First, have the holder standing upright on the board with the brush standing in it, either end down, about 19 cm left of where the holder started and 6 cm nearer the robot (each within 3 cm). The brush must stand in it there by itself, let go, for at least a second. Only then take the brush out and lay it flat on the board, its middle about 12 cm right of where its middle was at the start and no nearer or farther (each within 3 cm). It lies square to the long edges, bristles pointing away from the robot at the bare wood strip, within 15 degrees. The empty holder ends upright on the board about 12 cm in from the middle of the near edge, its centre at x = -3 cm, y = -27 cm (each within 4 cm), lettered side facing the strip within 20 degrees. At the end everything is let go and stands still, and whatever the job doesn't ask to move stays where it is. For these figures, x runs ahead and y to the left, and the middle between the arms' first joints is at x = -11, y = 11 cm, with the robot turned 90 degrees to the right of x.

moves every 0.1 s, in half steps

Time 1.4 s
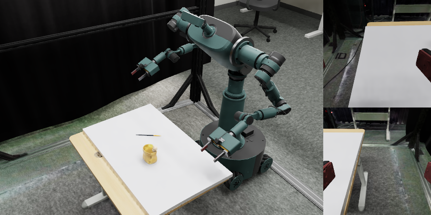C535 R454775738424540449444500583086e570750815 L553783553423536447444501583086e667766634

L479504510502504501500e490506493
R501506498 L420518541507516504500e464522474
R501506498 L351520579508530510500e428540452
L301510615507542512500e399546435
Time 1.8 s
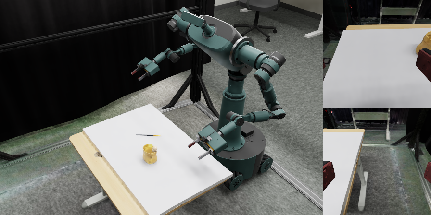C535 R454775738424540449444500583086e570750815 L531785565414533461457495590086e657771628

L284494644502550511500e378542423
L295480656494554508500e373530420
L328476650489550505500e381514426
L376478622489538502500e404504438
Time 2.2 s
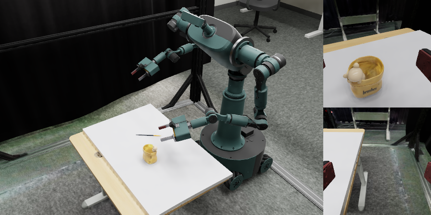C535 R454775738424540449444500583086e570750815 L492779596404527493491497600086e633776614

L430490573492524502500e442498461
L475502527496510499500e479498484
L498508503
L503510502
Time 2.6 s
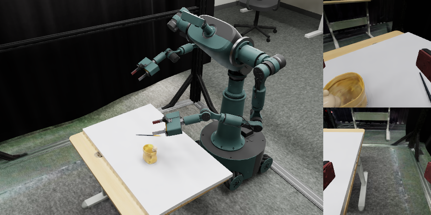C535 R454775738424540449444500583086e570750815 L485778602403526499499499600086e626776610

L503512502
L503512499
L503510499
L502506501
L502504501
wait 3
L493514496502492489483
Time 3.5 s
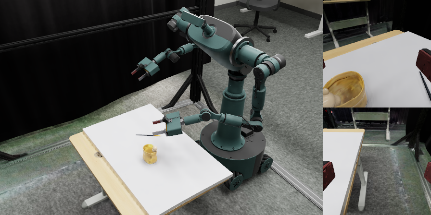C535 R454775738424540449444500583086e570750815 L486779602404528498498500600081e626776611

L488528489506482480483
L485528490508480477476
L485528490507480476481
L483528489506480477475
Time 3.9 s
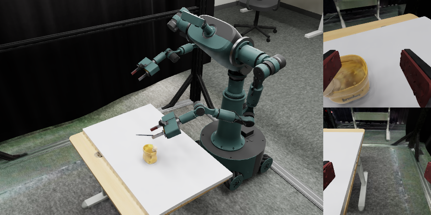C535 R454775738424540449444500583086e570750815 L483787600412545487484497599049e616775621

L483528489506478477481
L483528489507478476492
L484526492507480476500
L483524489506480477500
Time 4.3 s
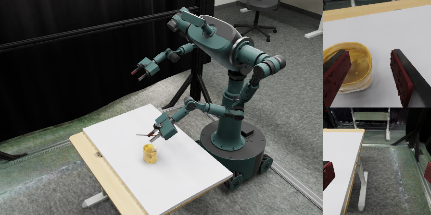C535 R454775738424540449444500583086e570750815 L480794597424561476468497595036e603770630

L483526489506480477500
L483526489506480477500
L483526489507480476500
L488540492504488486500
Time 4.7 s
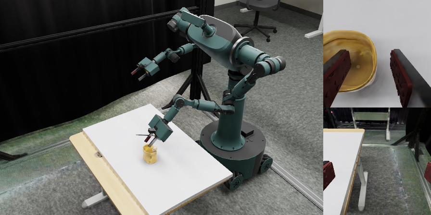C535 R454775738424540449444500583086e570750815 L476800595439573470454499589036e591764633

L489552495
L497538498
L501510498498500499464
L500498500499500502464
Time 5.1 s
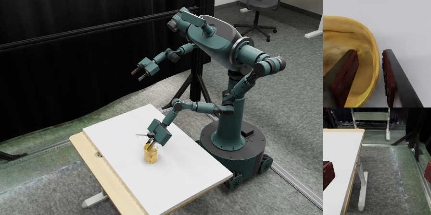C535 R454775738424540449444500583086e570750815 L476807595441574469454500589015e590763631

L500500500500500500478
L500500500500500500491
L498500499500500500492
L500500500500500500492
L500494500
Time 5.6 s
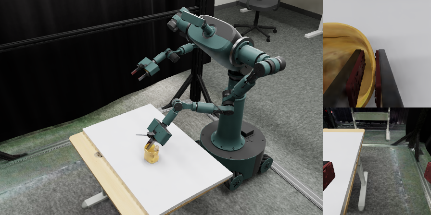C535 R454775738424540449444500583086e570750815 L476806594440574468454500589009e591764631

L500488500
L500480500500514500492
L500474500500530500492
L497470501500534500492
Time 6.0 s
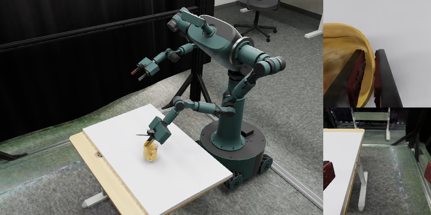C535 R454775738424540449444500583086e570750815 L476802596437574478467499594009e591765628

L499470502500534500492
L497468501501534503492
L498470499502534501492
L500470500500534500492
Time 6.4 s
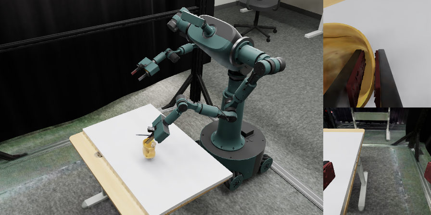C535 R454775738424540449444500583086e570750815 L476796596433574495492499600009e592766618

L500468500500534500492
L499482497500520500492
L498494496
hold
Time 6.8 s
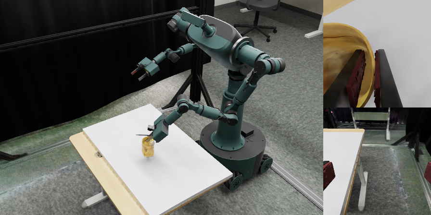C535 R454775738424540449444500583086e570750815 L476793595433575503504500600008e591765610

hold
hold
hold
L517504485e511506502
L562514447506496499492e539518507
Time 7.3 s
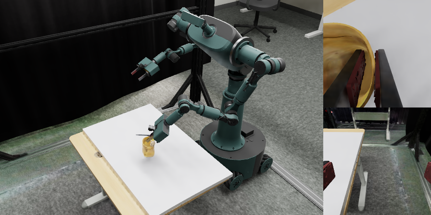C535 R454775738424540449444500583086e570750815 L479793593433574504504499600008e594767611

L621524405508492498492e569530512
L668530381506492499492e593536519
L686522383500492500492e598530522
L670510407496494499492e585522520
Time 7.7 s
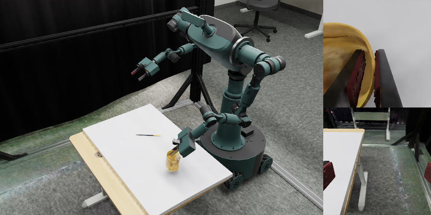C535 R454775738424540449444500583086e570750815 L513798570433574501499498600008e610773615

L613502446493498500492e555512515
L547500481e523504508
L508500498
hold
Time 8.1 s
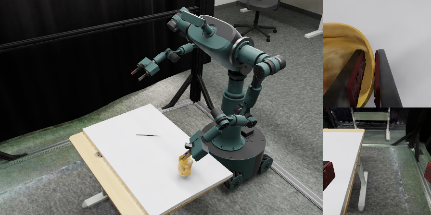C535 R454775738424540449444500583086e570750815 L524798565434575498498500600008e617774615

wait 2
L499510502500512500492
L499520502500526500492
L500524500501530498492
L501522498500530500492
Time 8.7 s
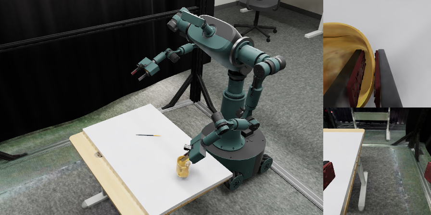C535 R454775738424540449444500583086e570750815 L523802566434574512517500599008e618774607

L501520498500532500492
L501522498500530500492
L499516497500516500492
L501512498
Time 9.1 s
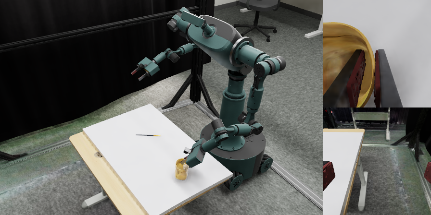C535 R454775738424540449444500583086e570750815 L523806566437575522533500594008e620773598

L500506500500500500522
L500502500500500500522
L500500500500500500514
hold
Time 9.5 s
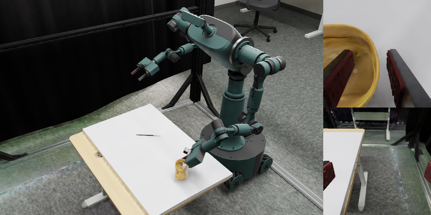C535 R454775738424540449444500583086e570750815 L523806566437574522533500595030e620772598

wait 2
L503472499
L506444499
L502434497
L501436498
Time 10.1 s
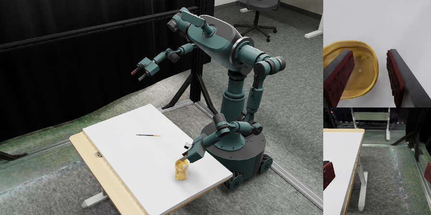C535 R454775738424540449444500583086e570750815 L523795566437574522532500595030e618772596

L498436499
L498436499
L500462500
L500490500
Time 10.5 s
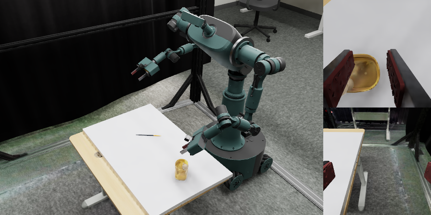C535 R454775738424540449444500583086e570750815 L523785565436574521532501595030e615770593

hold
hold
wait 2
L496506502501498498500e499500502
L487522516504494493500e497502505
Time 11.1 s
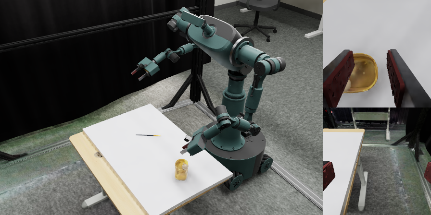C535 R454775738424540449444500583086e570750815 L523786566437575521531499595030e614770594

L476544532506490487500e494504513
L465562549507488483500e491506521
L456574567505484482500e488506528
L450578582502484482500e487508534
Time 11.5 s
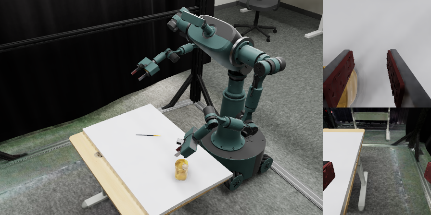C535 R454775738424540449444500583086e570750815 L515800577445581518520492598030e613771598

L449576598498484484500e486508539
L446568610496484488500e485506540
L444556624492488494500e484504542
L444538631490492501500e484504545
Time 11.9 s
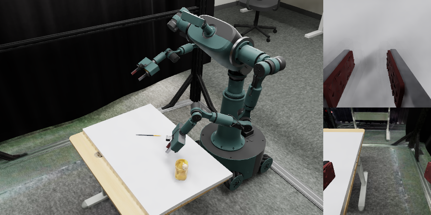C535 R454775738424540449444500583086e570750815 L503813601449586509508494600030e610773606

L447520638492496509500e484502545
L451504635494498513500e488502543
L459494626494500516500e489500538
L466486612496502517500e491500532
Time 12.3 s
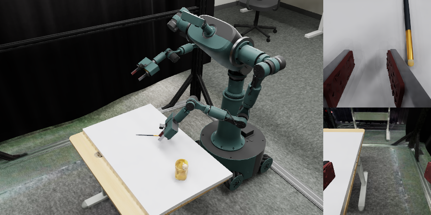C535 R454775738424540449444500583086e570750815 L493814628441580504506499600030e607773614

L478484587498504513500e493498524
L487488552500502507500e494498516
L495496518e498500506
hold
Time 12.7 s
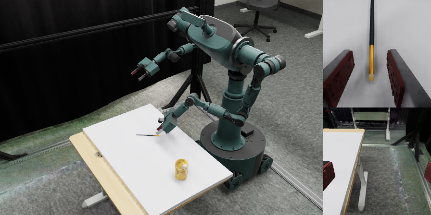C535 R454775738424540449444500583086e570750815 L491812637437578505508500600030e606773617

hold
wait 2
L490516501500502500500
L480530501
L486522500
